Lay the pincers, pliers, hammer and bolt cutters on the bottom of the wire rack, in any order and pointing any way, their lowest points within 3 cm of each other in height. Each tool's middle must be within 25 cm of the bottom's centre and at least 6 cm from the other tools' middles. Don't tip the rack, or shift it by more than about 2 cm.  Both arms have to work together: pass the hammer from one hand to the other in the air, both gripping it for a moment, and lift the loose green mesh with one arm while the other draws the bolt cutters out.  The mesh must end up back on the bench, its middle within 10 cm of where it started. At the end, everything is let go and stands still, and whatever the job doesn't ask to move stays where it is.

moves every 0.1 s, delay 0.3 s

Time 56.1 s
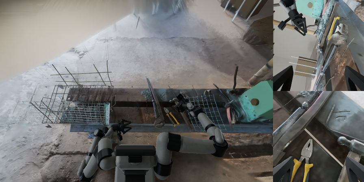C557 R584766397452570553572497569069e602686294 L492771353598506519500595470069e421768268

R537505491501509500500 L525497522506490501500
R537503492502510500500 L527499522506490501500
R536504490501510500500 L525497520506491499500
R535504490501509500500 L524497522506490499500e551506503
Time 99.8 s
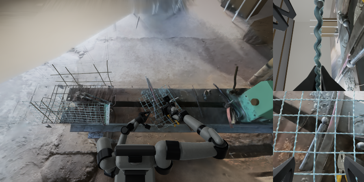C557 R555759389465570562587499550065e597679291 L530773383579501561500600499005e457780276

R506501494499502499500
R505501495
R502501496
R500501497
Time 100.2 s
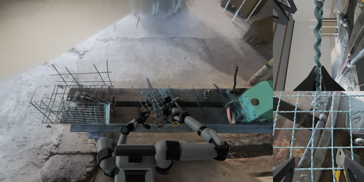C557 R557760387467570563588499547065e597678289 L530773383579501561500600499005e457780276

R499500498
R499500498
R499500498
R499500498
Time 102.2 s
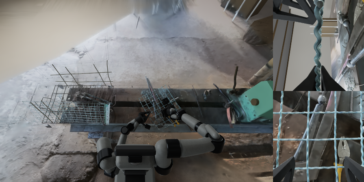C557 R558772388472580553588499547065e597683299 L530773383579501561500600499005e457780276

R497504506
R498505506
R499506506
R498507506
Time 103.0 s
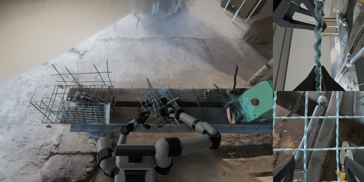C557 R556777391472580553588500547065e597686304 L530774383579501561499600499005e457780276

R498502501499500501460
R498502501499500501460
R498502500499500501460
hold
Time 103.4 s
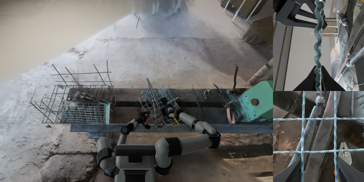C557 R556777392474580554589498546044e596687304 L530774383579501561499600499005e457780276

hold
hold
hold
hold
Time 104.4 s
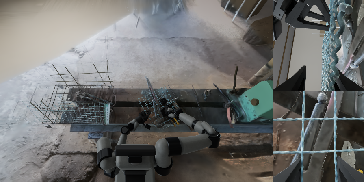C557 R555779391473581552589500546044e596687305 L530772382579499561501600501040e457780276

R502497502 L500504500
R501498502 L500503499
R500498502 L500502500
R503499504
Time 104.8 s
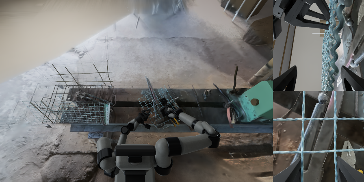C557 R555779391473581552589500546044e596687305 L530772383579499561501600501059e457780276

R506499506
R513499510
R517500513
R523501517
R524502517
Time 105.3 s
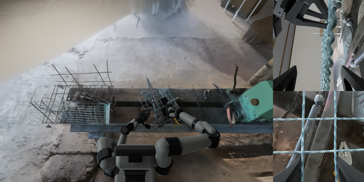C557 R558778393473580553589500545044e596687305 L530772383579499561501600501059e457780276

R528503513
R530504509500500497490
R533505502500502497490 L500500501498501499500
R534504497500502497490 L500499503497502498500
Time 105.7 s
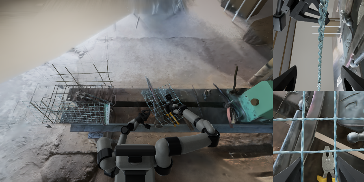C557 R566777400472580554590502544044e596688306 L530772383579499561501600501059e457780276

R537503494501502497490 L498496508493504496500
R540502493501503497490 L498493511491507494500
R539503492500504497490 L498489516490508492500
R538503492500504497490 L499489517488509491500
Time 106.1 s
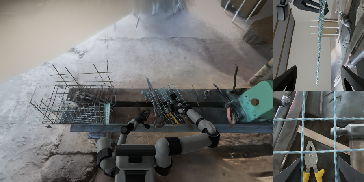C557 R577778401473580554591502541044e597688305 L530773383580500560503600496059e457780277

R538502492500503498490 L498487518487509491500
R539502492500503498490 L497487518487509491500
R539502492500504497490 L498487517487509491500
R538503491500503497490 L499488517487509491500
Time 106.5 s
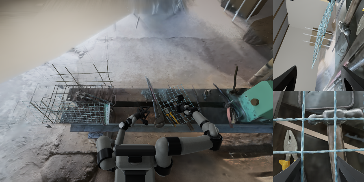C557 R591778398477580556594502535044e598687302 L529771389586501551513597477059e456780286

R537503491499503497490 L500488518486507491500
R539503491499503497490 L500488520485504492500
R538502491499503497490 L502489520484502492500
R538503490499503497490 L504489520483502493500
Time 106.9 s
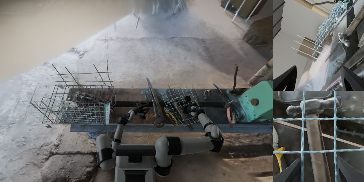C557 R605779396480579558596502529044e598687300 L529768395592498539521587456059e454778296

R538503490499503497490 L505490520483502493500
R537504490499503497490 L505488520484501493500
R537503490499503497490 L506489520483501493500
R537504489499503497490 L507489519482501493500
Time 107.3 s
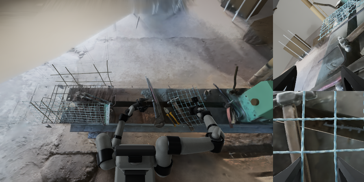C557 R619779393484580558597502523044e599687300 L529765403593498537527571435059e456777302

R537504489499503497490 L506488519483501493500
R537504489499503498490 L506487519483501493500
R536504490498503498490 L506488519483501493500
R534505490498503498490 L505487520483501492500
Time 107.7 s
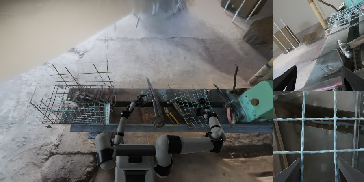C557 R633779391488579560598501517044e599689300 L531763411593500537533549419059e461775307

R530507491498502498490 L505487520483501492500
R531509491498502498490 L506487519483501492500
R528514492498502498490 L506486519483501492500
R524519494498501498490 L505487518483502492500
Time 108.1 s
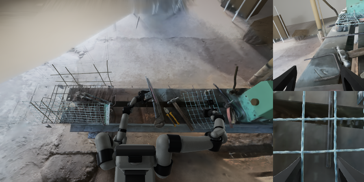C557 R648778387493579561599501510044e600692302 L533761419593501537536523409059e466772313

R515529497497500499490 L502486515484502492516
R511535499497499499490 L500486513484502491516
R506538500497498499490 L495486509485503489509
R504539499496498499490 L492487505485503488500
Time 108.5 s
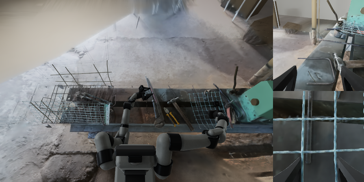C557 R659781386496578562600500506044e599699308 L534759427593502536536495407062e471768320

R502535498496498500490 L490488503485503488500
R499533497497499500490 L491488502486504488500
R497528496497499499490 L490487503486504488500
R498523493496498499490 L490487503486504488500
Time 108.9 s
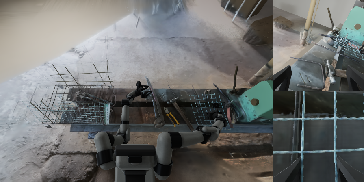C557 R663792388497579562600500506044e597711316 L531757430594497534531468411074e474764324

R500513493496498499525 L490486503486504487500
R497511493496498500525 L490486503486503487500e496491511
R497509494496498499522 L490486503486503488500e495491511
R499508493497499499505 L488489504486503490500
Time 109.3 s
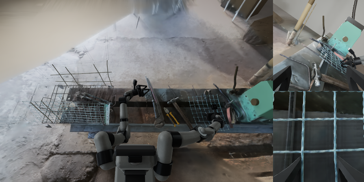C557 R664798389497578562600500506045e595718319 L526755431594490531521444420074e475761328

R499508493497499499500 L486491505486503489500
R500505496 L491488503487503489500
R500504497 L496486501492502492500
R500504496 L497487502495502493500
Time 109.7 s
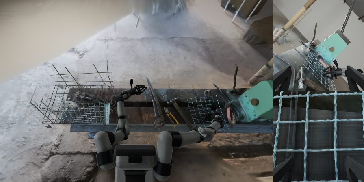C557 R663800388495579561600500507068e595718319 L521753433593482531508425434074e474758332

R500504496 L496491502494502493500
L493491502493502493500
L497489501495502494500e494496505
L497488501496502494500e494496505
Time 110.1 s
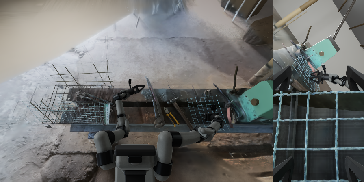C557 R662800388495580560600500508068e595718319 L518752434592477532498416445074e474755334

L494494502494501496500
L494497502496500497500
L499496501
L502494500
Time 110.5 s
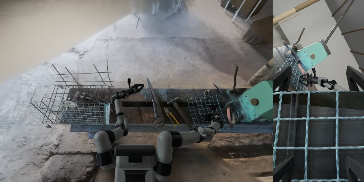C557 R662801388495580560600500508068e595718319 L516749434591472532489412453074e473753336

L502494500
L502494500
L502494500
L501495500
L501497500
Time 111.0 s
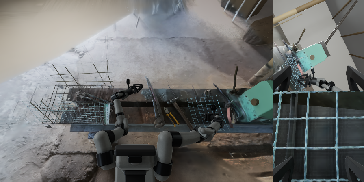C557 R662801388495580560600500508068e595718319 L515750434590472533489411456074e473752337

hold
hold
R500498500
R500496501
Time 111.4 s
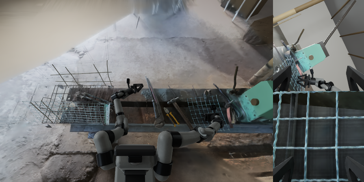C557 R662801388495580560600500508068e595718319 L515749434590471533488411455074e473752337

R500491503
R501486506
R498477507
R496471507502502502500
R493462513504502501500
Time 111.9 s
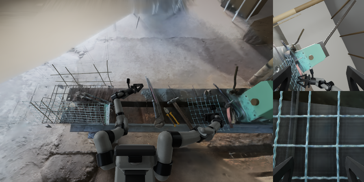C557 R662800387496581558600499509068e595716319 L515749434590471533488411455074e473752337

R486459517505502501500
R479469516505502501500
R475477515504502502500
R471486513502502502500
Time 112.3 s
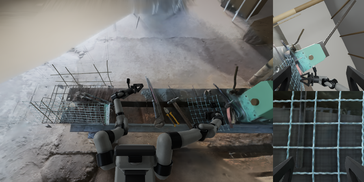C557 R659792388496582556600499509068e594708319 L515749434590471533488411455074e473752337

R470490513502502502500
R468491515502500503494
R469491516501499503494
R469493515501498502500
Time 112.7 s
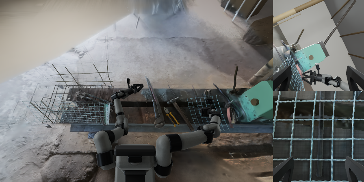C557 R649785393497582558600497509068e596698313 L515749434590471533488411455074e473752337

R467495516500497502500
R465496516500496503500
R464496517500496503500
R463497517499495502500
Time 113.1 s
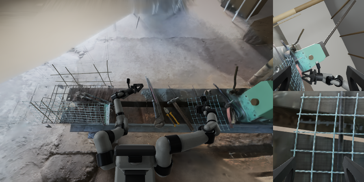C557 R638783398495582557599497513062e595694312 L515749434590471533488411455074e473752337

R464498517499495502500
R464497517499495501500
R464498515498495501500
R464498515498494501500
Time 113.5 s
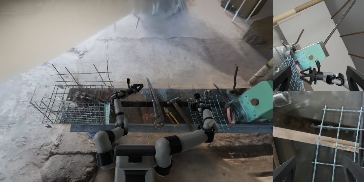C557 R626782404491582556598498519062e594692313 L515749434590471533488411455074e473752337

R467498514498494500500
R477499508499496500500
R481499507499497500500
R483500506499497500500
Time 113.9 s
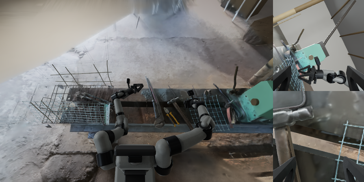C557 R613781410486583553597499526062e592691316 L515749434590471533488411455074e473752337

R482500507499497500500
R484500506
R488500503499498500500
R490499503
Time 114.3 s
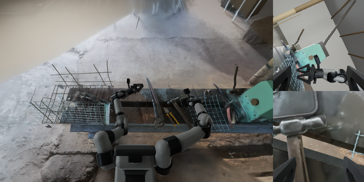C557 R606780413485584552596499529062e590691318 L515749434590471533488411455074e473752337

R490499503499498500500
R489500504
R489499504500498500500
R490500503499498500500
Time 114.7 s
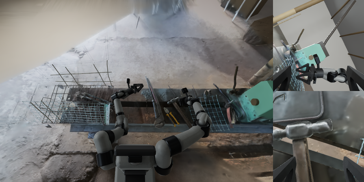C557 R603780415484584551595499531062e590691320 L515749434590471533488411455074e473752337

R492499502
R494500502
R497499501
R497500500
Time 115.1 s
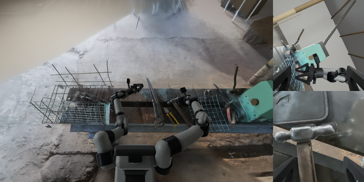C557 R600781416483585550595499532062e589691321 L515749434590471533488411455074e473752337

R498499500
R498499500
hold
hold
hold
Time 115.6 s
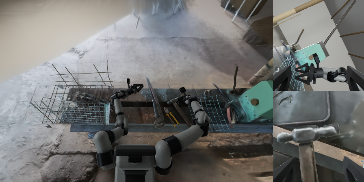C557 R599780416483585550594499533062e589691321 L515749434590471533488411455074e473752337

hold
R498504499500499500493
R496508499500498500493
R491519497499495500500
R487528494498494500500
R487534491497494499500
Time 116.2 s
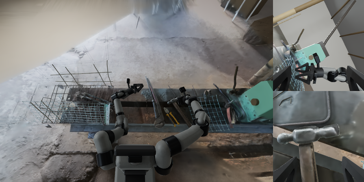C557 R599780416483585550594499533057e588692321 L515749434590471533488411455074e473752337

R490533492497494499500
R495530495499496499500
R497528497
R500523497
